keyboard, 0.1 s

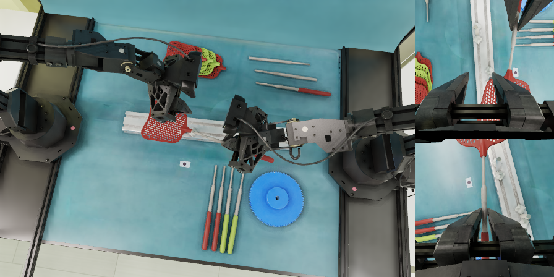R 57 749 214, -60 79 13, 30 7 95, 8. L -33 703 301, 56 82 -9, -17 0 -98, 34. Camera 897, 1 96 29, 100 -1 0

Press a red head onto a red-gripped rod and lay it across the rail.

R> a6 f1 e2 x8 L> a3 f3 w13
